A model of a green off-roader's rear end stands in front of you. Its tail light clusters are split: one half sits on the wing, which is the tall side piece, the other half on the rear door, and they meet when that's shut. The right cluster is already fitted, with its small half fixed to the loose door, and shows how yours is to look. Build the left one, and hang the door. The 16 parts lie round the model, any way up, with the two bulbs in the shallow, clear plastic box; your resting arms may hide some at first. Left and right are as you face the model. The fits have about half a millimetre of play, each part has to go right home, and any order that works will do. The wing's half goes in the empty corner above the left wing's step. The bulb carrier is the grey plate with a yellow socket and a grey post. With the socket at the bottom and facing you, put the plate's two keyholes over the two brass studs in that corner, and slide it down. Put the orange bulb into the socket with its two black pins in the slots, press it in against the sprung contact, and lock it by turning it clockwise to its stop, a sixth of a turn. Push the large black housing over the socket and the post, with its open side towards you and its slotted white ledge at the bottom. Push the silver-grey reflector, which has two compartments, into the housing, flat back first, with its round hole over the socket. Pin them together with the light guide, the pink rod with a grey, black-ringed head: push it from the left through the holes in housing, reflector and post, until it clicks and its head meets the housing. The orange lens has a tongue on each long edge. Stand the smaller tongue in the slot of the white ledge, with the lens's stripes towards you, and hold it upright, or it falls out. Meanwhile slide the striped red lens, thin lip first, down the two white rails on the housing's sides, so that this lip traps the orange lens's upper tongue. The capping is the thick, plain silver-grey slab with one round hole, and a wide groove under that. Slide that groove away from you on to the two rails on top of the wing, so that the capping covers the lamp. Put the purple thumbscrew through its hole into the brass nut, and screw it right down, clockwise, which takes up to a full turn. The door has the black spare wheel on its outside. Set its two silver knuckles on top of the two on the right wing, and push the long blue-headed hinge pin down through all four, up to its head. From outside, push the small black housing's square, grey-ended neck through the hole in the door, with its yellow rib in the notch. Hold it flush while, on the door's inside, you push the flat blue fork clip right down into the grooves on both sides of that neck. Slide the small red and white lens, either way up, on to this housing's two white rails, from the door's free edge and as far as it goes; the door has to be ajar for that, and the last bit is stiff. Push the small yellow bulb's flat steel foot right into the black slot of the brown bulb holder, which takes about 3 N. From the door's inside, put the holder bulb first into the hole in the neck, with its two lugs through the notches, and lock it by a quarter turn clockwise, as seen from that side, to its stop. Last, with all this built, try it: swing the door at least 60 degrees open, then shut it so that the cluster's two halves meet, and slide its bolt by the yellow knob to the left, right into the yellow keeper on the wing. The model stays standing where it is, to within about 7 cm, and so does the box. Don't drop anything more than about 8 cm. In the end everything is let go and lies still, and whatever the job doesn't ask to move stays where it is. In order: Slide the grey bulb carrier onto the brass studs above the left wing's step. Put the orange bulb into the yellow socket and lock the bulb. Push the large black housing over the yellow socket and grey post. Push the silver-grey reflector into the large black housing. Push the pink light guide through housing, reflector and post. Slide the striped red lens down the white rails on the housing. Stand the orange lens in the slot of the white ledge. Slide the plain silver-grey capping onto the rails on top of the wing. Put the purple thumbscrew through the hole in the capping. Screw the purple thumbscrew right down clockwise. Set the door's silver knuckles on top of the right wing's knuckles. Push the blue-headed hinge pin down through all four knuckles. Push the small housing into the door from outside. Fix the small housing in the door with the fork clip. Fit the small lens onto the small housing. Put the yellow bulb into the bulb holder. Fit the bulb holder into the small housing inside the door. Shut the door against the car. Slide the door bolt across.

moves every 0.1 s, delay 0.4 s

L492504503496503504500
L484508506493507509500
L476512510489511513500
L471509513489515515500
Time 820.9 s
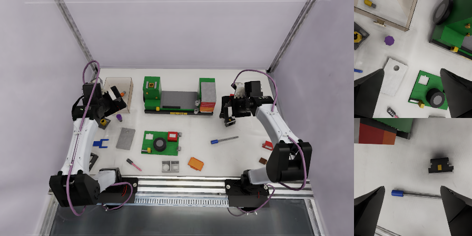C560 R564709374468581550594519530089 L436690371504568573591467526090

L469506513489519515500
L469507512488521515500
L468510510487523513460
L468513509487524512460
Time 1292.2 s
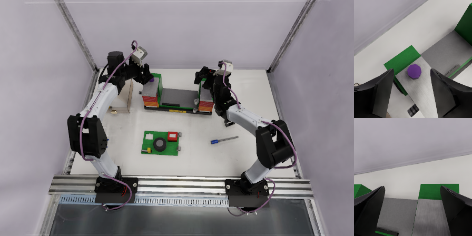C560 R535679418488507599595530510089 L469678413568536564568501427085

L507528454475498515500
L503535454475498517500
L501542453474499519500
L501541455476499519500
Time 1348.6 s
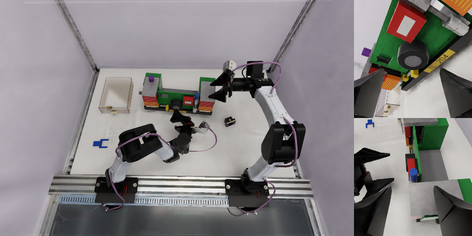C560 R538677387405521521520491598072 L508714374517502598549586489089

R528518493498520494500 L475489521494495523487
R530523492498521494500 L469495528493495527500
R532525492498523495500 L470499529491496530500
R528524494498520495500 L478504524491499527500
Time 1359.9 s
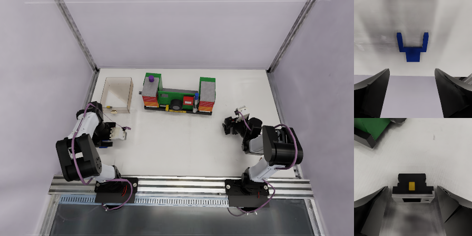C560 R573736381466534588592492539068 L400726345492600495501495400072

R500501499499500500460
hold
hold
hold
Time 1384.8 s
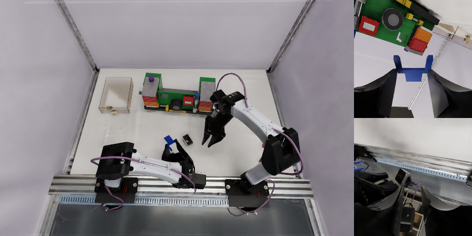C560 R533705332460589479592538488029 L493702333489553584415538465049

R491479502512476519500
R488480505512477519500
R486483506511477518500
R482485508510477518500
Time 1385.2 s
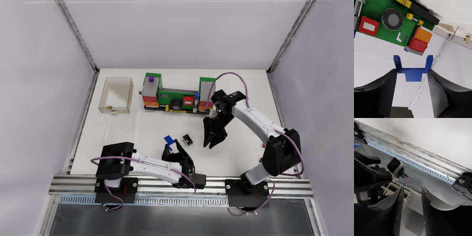C560 R533701329453585475585551515029 L493702333489553584415538465049

R479486509510476518500
R475485510511476518500
R473485511511476519500
R470485513511477519500
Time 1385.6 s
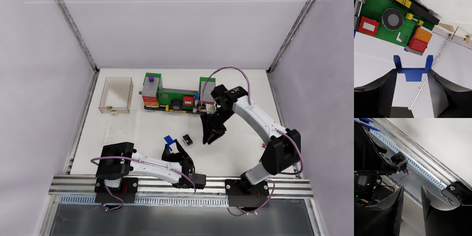C560 R531696332446581475571559537029 L493702333489553584415538465049

R468486513511478519500
R466488512511478520500
R465489511511478520500
R464490510511478520500
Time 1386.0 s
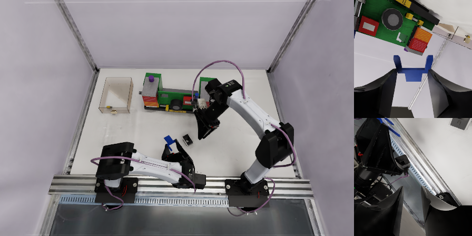C560 R525692336441576472555562556029 L493702333489553584415538465049

R463491510511479520500
R461493507511479520500
R461494505510480520500
R470495502507485516500
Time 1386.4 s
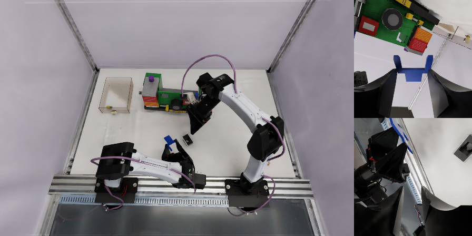C560 R515689341436570468530561573029 L493702333489553584415538465049

R472498500506488515500
R475500498505490513500
R473500498505491513500
R474501500505493512500
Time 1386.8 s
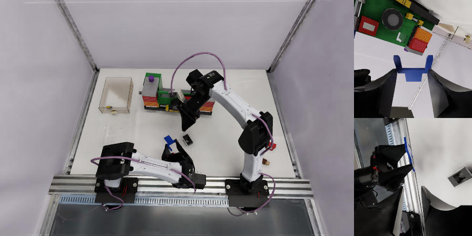C560 R506688343433565463510557582029 L493702333489553584415538465049

R477502500504495510500
R480502500503497509500
R483503499501498507500
R484505497500498506500
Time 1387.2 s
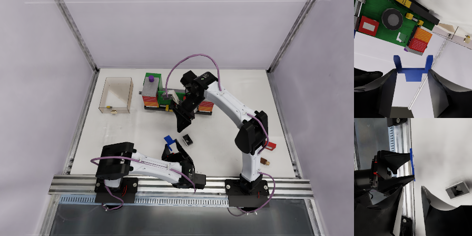C560 R501689342433562459498554584029 L493702333489553584415538465049

R486507495498499505500
R487509494498500504500
R489508495497500504500
R491504496498500504500
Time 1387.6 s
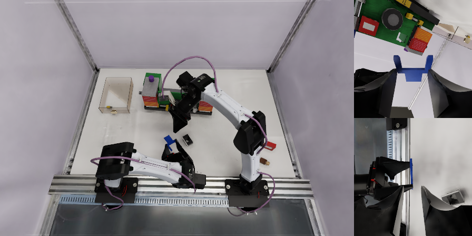C560 R497689342431561460493549587029 L493702333489553584415538465049

R493500498498500504500
R494500498498500504500
R495500497498500504500
R495500497498500504500
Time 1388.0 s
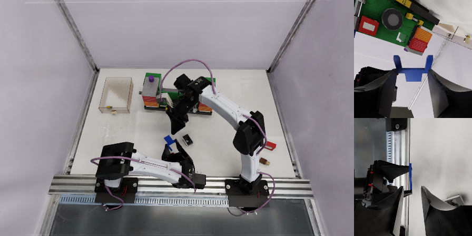C560 R495692341431560460493550586029 L493702333489553584415538465049

R496500497498500503500
R497498498
R498496498
R499497499
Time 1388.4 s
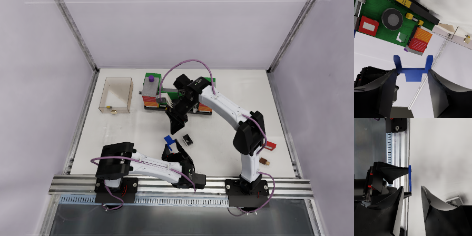C560 R494692341431560460493550586029 L493702333489553584415538465049

R501498499
R501498499
R501498499
R501498499
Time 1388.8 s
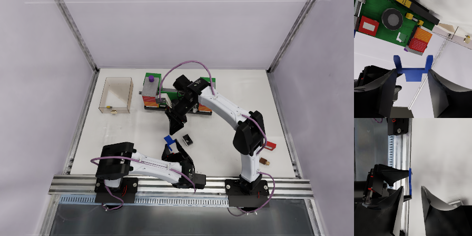C560 R493692341429557459492551585029 L493702333489553584415538465049

R501498500
R501498500
R502499500
R502499500
R502499500
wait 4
R499503498
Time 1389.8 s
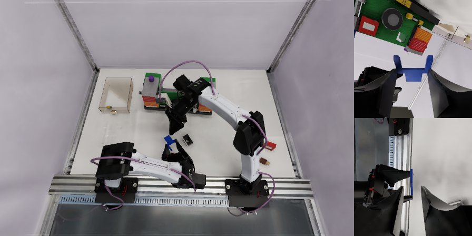C560 R493692340429557459491551586029 L493702333489553584415538465049

R497505496
R496506495
R494505495
R492504497
R492503499
R493502501
R495502503
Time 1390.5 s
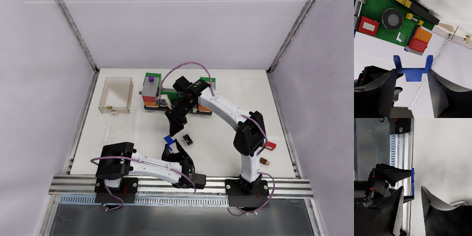C560 R493693338430557457492553584029 L493702333489553584415538465049

R496501504
R496501504
R496500504
R497500504
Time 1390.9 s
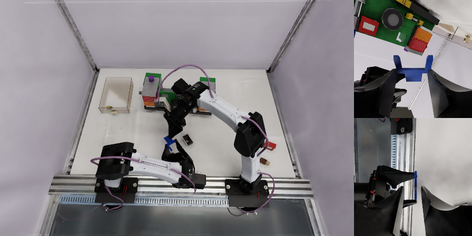C560 R492694337430557457491553584029 L493702333489553584415538465049

R497501504
R498501503
R499501502
hold
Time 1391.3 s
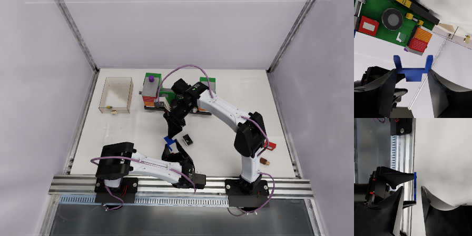C560 R492694337429557457491553584029 L493702333489553584415538465049

hold
hold
hold
hold
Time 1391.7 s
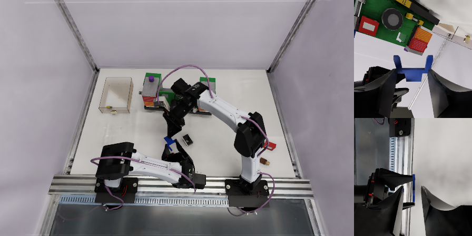C560 R491694338429557458491552585029 L493702333489553584415538465049

R498502498500499499500
R496504497
R494505496
R493506496
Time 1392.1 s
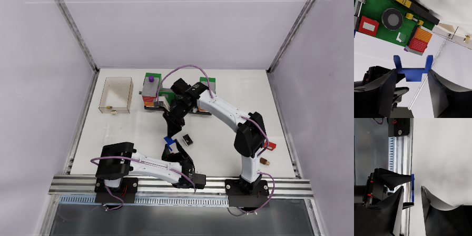C560 R491694338429557459492551586029 L493702333489553584415538465049

R493508497
R493509497
R494508498
R495505500
R497503502
